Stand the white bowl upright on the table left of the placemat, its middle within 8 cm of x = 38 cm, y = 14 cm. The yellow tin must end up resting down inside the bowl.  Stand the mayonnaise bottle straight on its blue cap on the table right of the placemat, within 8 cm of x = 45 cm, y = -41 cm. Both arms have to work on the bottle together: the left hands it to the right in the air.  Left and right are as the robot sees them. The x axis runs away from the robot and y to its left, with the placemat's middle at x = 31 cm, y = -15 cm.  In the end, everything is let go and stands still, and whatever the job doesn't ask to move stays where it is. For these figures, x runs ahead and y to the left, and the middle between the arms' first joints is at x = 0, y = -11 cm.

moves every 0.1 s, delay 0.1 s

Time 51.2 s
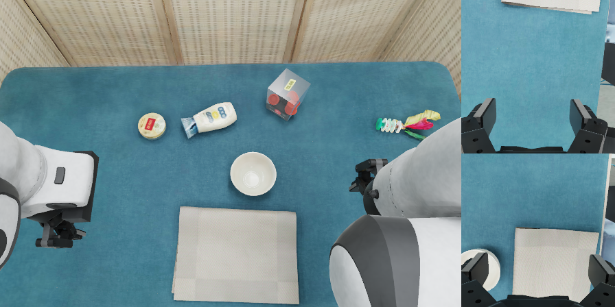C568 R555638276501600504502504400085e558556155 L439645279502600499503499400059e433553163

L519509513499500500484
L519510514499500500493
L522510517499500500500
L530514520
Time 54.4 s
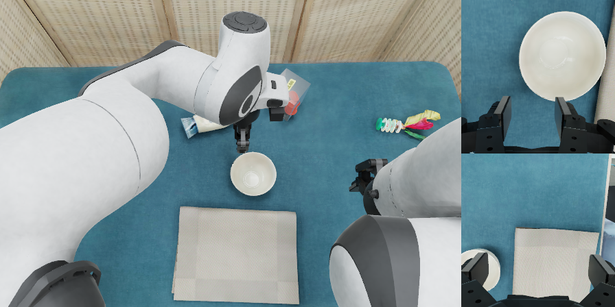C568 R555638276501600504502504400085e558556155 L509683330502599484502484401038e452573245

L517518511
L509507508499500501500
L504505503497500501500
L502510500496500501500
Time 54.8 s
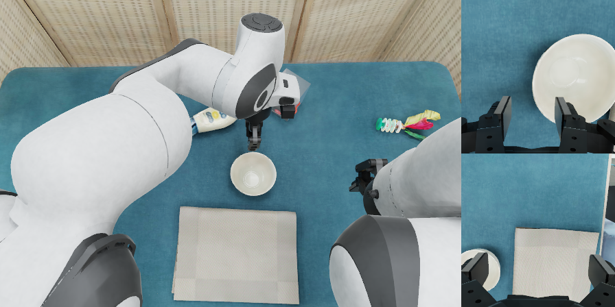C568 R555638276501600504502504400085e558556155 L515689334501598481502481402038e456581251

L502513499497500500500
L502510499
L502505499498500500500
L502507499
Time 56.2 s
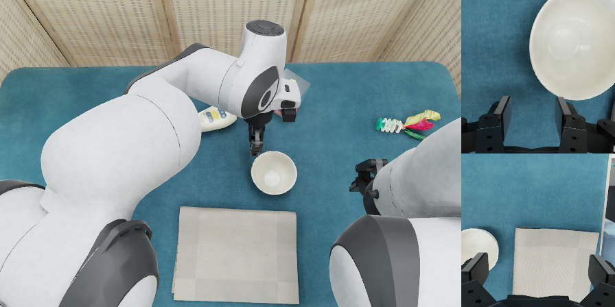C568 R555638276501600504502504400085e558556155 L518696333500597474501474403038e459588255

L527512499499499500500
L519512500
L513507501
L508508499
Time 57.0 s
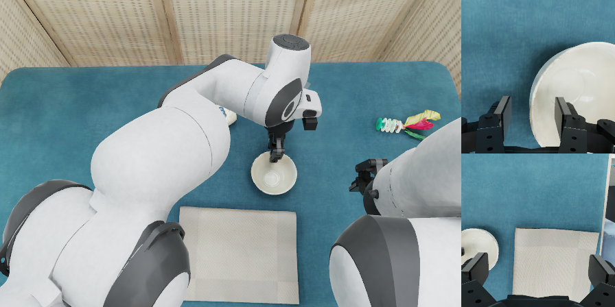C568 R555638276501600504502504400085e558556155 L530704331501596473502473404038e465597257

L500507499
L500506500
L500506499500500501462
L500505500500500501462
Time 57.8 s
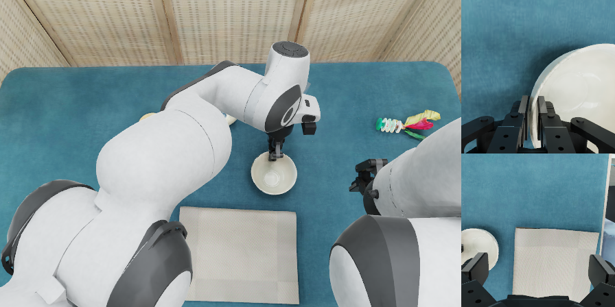C568 R555638276501600504502504400085e558556155 L530708330501596473502473404006e465598258

hold
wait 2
L498487500
L496474500
L483472495
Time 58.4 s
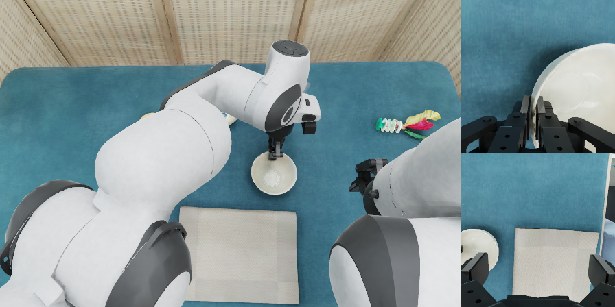C568 R555638276501600504502504400085e558556155 L530707330501596473502473404005e465597258

L471481489
L465492486
L467495488
L469496488
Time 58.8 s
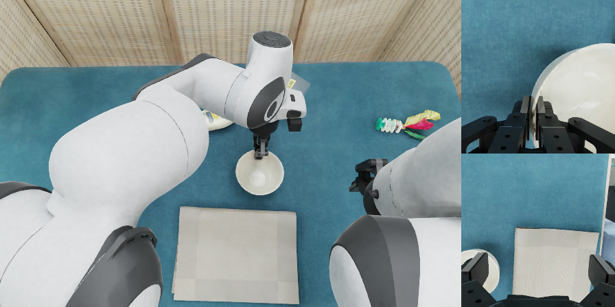C568 R555638276501600504502504400085e558556155 L520698327500596473502473404005e459586254

L467500487
L479502491
L479499492
L476499490
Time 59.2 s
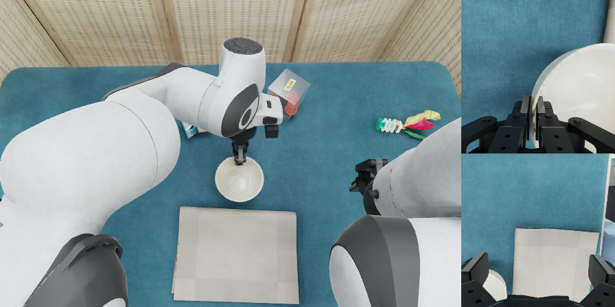C568 R555638276501600504502504400085e558556155 L507697323501596473502473404005e453578250

L464500488
L475500492
L480499492
L477499490
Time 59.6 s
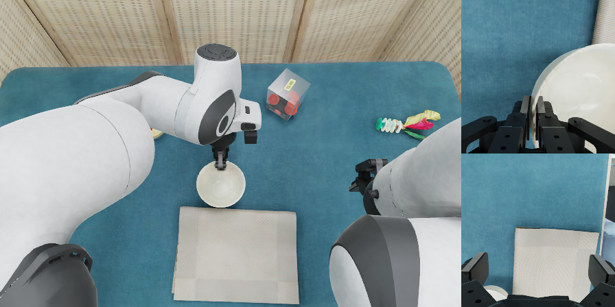C568 R555638276501600504502504400085e558556155 L496697319501596473502473404005e448572246

L464499487
L475499492
L480500492
L477501491
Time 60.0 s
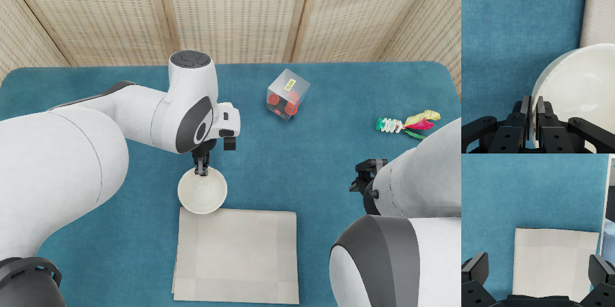C568 R555638276501600504502504400085e558556155 L485697315501596473502473404005e444568242

L463500488
L475499492
L481499492
L478500490
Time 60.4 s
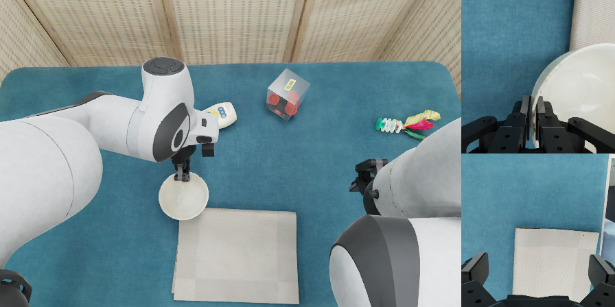C568 R555638276501600504502504400085e558556155 L474697312501596473502473404005e441565239

L463500488
L474499492
L480499492
L478500490
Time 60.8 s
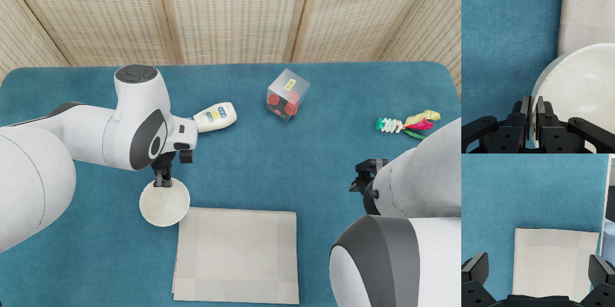C568 R555638276501600504502504400085e558556155 L463697308501596473502473404005e438561235

L464499488
L475499492
L480499493
L477500491
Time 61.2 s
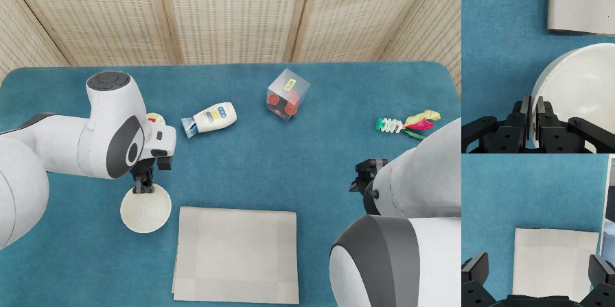C568 R555638276501600504502504400085e558556155 L452697304501596473502473404005e435559231

L463500488
L474499492
L482505493
L482509493
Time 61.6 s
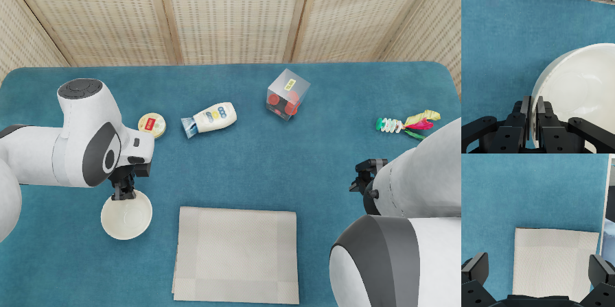C568 R555638276501600504502504400085e558556155 L441697300501596473502473404005e433558228

L474511491
L478509494
L491504497
L497507499
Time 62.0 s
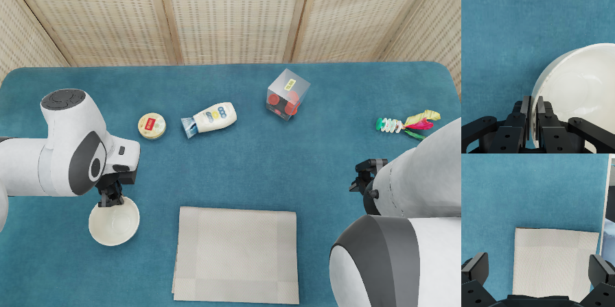C568 R555638276501600504502504400085e558556155 L433701298501596473502473404005e431558229

L498510499
L498512499
L498510500
L498506500
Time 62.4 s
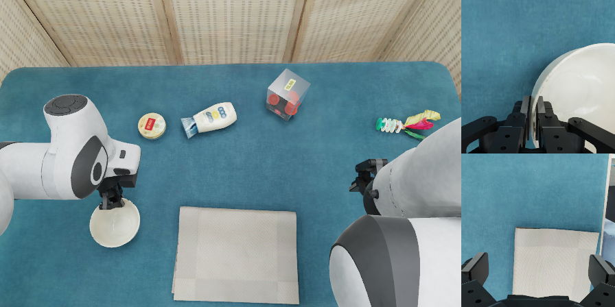C568 R555638276501600504502504400085e558556155 L433705297501596473502473404005e431559231

L498507500
L498508500
L499507500
L499503500
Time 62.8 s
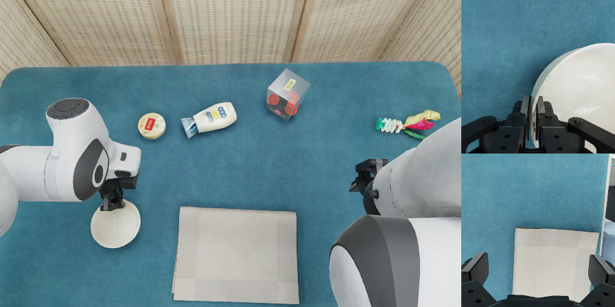C568 R555638276501600504502504400085e558556155 L432707297501596473502473404005e430560233

hold
L499501500501501500530
L499501500501501500530
L499501500500500501527
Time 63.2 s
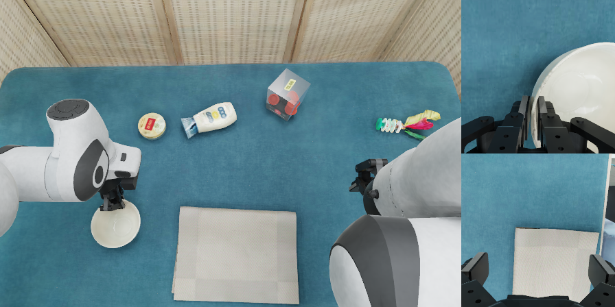C568 R555638276501600504502504400085e558556155 L432708297501596474501474404012e430560233

L500500499500500501518
L500500500500500500510
hold
hold
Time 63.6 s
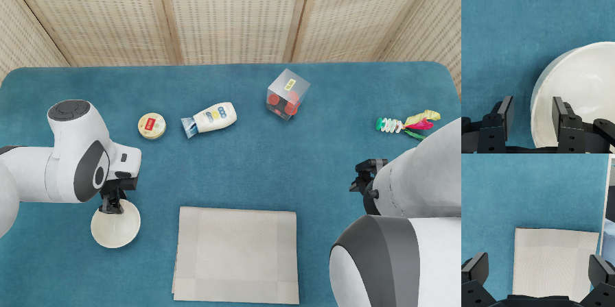C568 R555638276501600504502504400085e558556155 L432708297500597474502474403034e430560233

hold
hold
L500487503
L500474507501500500500
L504465523502500500540
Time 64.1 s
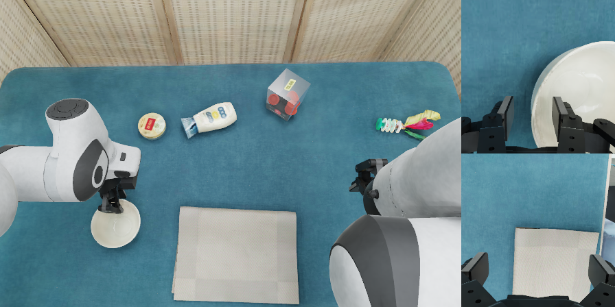C568 R555638276501600504502504400085e558556155 L432705298501597474502474403034e430560232

L508468534503500500540
L512488539502500500540
L511501536501500500539
L510508534501500500531
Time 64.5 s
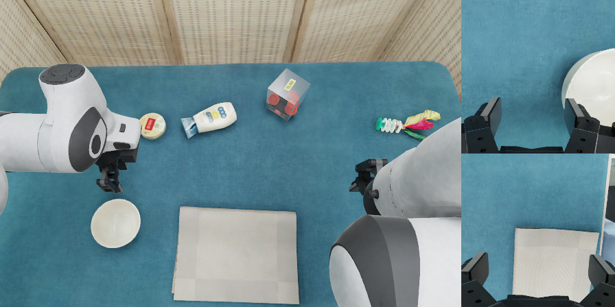C568 R555638276501600504502504400085e558556155 L434695310501598478501478402055e431559230

L505503522501500501522
L506500522501500501514
L507501526502500501505
L510504537
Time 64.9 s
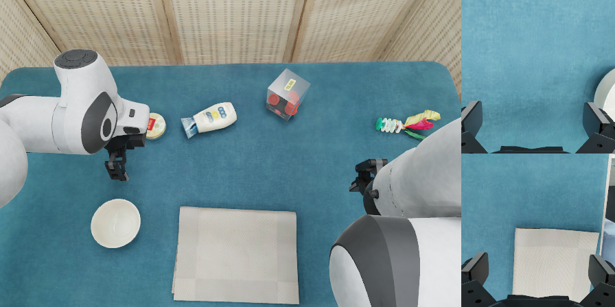C568 R555638276501600504502504400085e558556155 L438697322500598481501481402085e432564238

L506504523
L506502522501499500500
L506501527503499500500
L510503537504500500500
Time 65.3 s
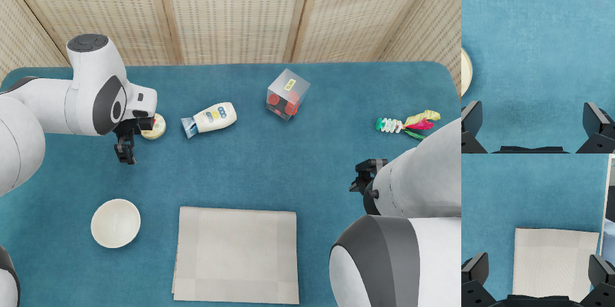C568 R555638276501600504502504400085e558556155 L440698333501599483502483401085e433569245

L508505523
L506503521502500501500
L505502522503500501500
L506503528504500501500
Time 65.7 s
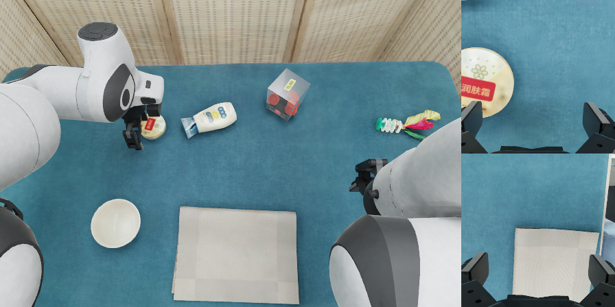C568 R555638276501600504502504400085e558556155 L443700344501599487502487401085e433575250

L506505521
L503502515502500500500
L502503511503500500500
L501506508504500500500
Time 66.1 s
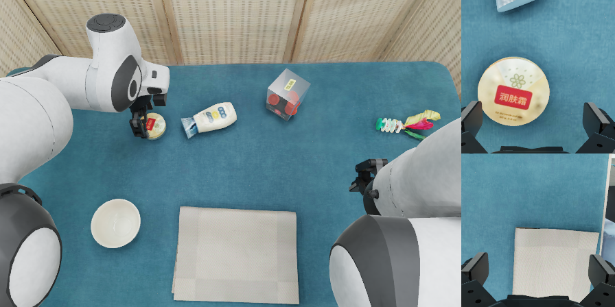C568 R555638276501600504502504400085e558556155 L445701352501600491502491400085e434579254

L502508506504500501500
L501506505503500501500
L501504505503500501500
L500504506503499500500
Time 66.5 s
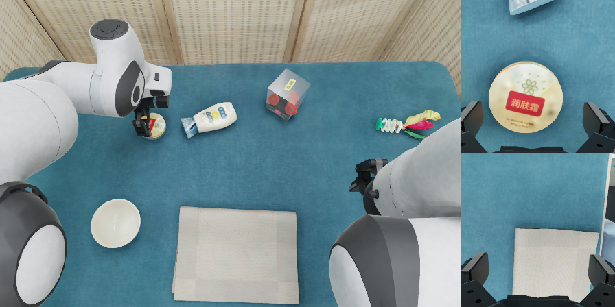C568 R555638276501600504502504400085e558556155 L446704354500600496501496400085e435581255

L500505506503499500500
L501504503
hold
hold
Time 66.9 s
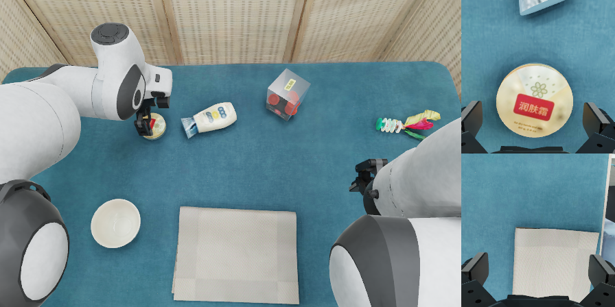C568 R555638276501600504502504400085e558556155 L446706356501600499502499400085e435581256

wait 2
L499506500501500501500
L497512499
L497514499
L498511500
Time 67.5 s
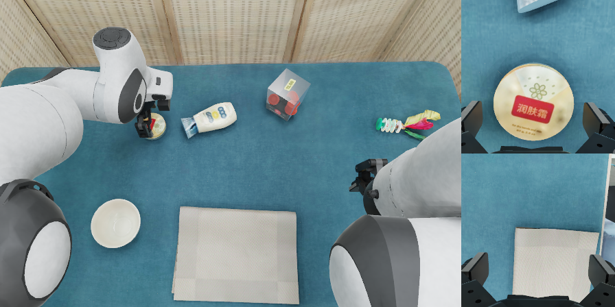C568 R555638276501600504502504400085e558556155 L446709356500600500502500400085e435582256

L499507501
L500507501
L500509501
L500507501
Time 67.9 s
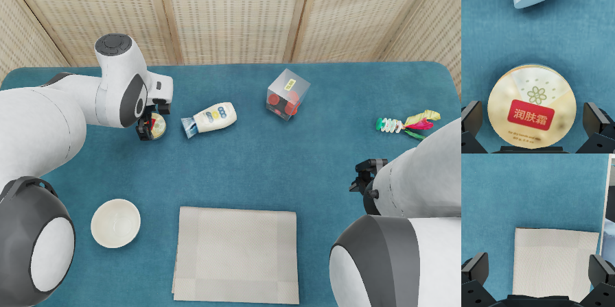C568 R555638276501600504502504400085e558556155 L445712355500600500502500400085e435584258

L499506501
L499506501
L500505501500501500460
L500503501500501500460
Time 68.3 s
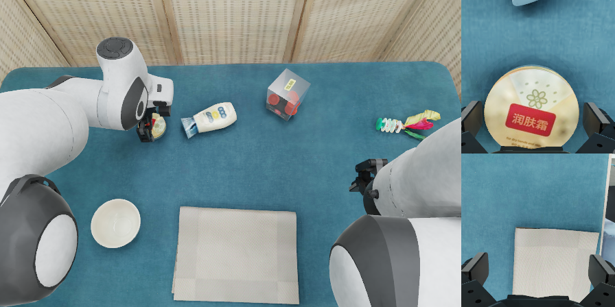C568 R555638276501600504502504400085e558556155 L445714355500600500502500400083e435585258

L500500501500500500460
L500500501500500500460
L500500500500500500460
L500500500500500500460
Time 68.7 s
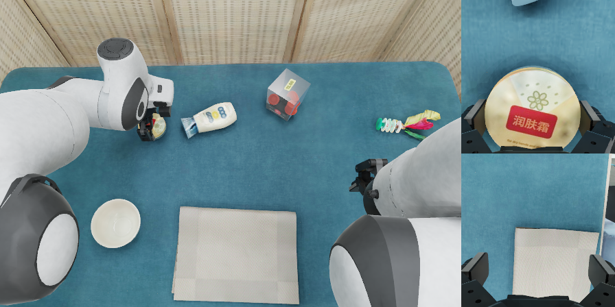C568 R555638276501600504502504400085e558556155 L445715356500600500502500400074e435585258

L500485500
L500470500
L498454487
L496451473
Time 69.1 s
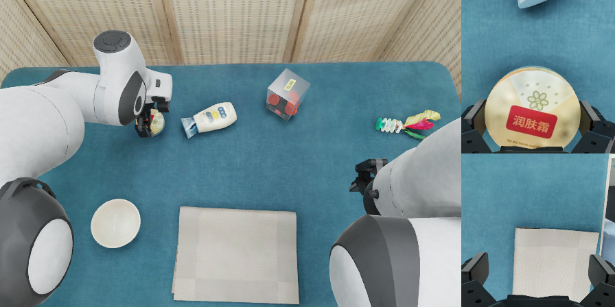C568 R555638276501600504502504400085e558556155 L445707356499600500502500400074e435581255

L494470463
L493486463
L493497465
L496497477
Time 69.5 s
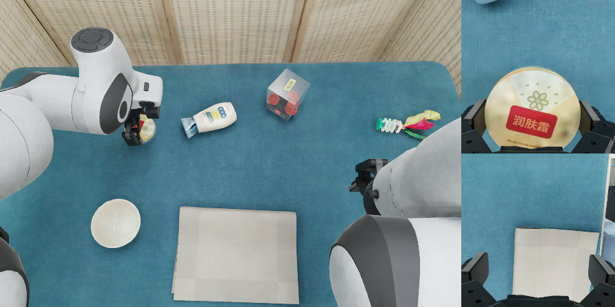C568 R555638276501600504502504400085e558556155 L443696342499600500502500400074e434568244

L496494476
L496497471
L493500462
L494498473
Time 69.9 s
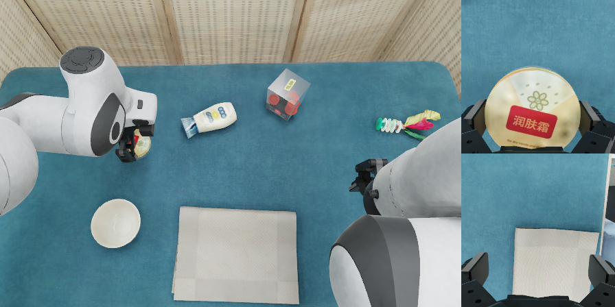C568 R555638276501600504502504400085e558556155 L441694331499600499502500400074e433563237

L495498476
L496499472
L494499462
L495497473
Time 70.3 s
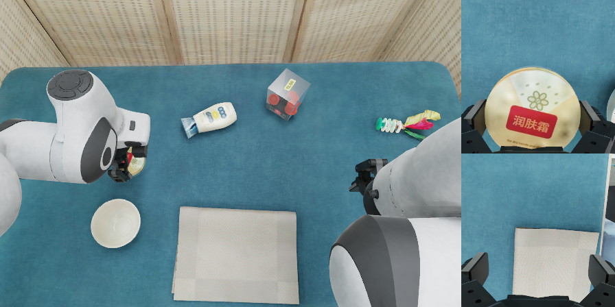C568 R555638276501600504502504400085e558556155 L438694318499600500502500400074e433558229

L495497476
L495499473
L493499463
L495497473
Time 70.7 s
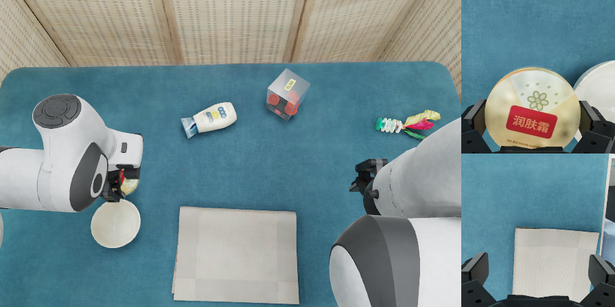C568 R555638276501600504502504400085e558556155 L436694307500600500502500400074e433554220

L496498476
L495499476
L494500471
L495498476
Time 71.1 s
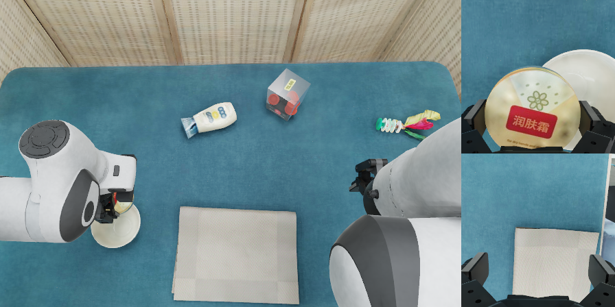C568 R555638276501600504502504400085e558556155 L435693297500600499502499400074e433551213

L497499485
L497502490
L497505492
L498505492
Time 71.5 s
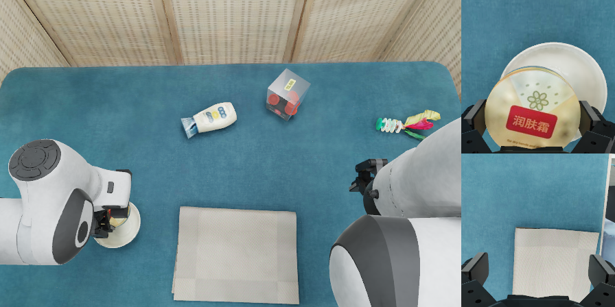C568 R555638276501600504502504400085e558556155 L433694289500600500502500400074e433550207

L499504493
L499503494
L498503494
L498503494
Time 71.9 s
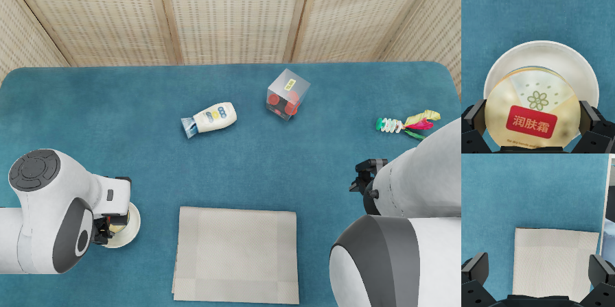C568 R555638276501600504502504400085e558556155 L433696286500600500502500400074e433550206

L498502496
hold
hold
hold
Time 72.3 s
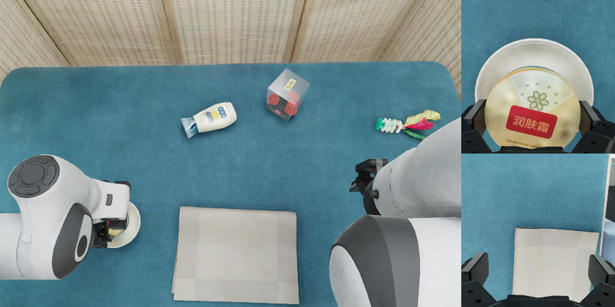C568 R555638276501600504502504400085e558556155 L432697285500600500502500400074e433550206

hold
L501507500
L501513499
L501515499
L501511500
